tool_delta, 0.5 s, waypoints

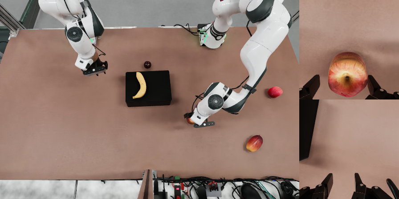R -327 875 492, 1 100 0, -95 1 -30, 45. L 288 1000 225, -1 100 4, -99 -1 -14, 89. Camera 1043, -1 94 33, 100 1 0

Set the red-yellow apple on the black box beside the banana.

R500500500500500500499 L514507508501504499501
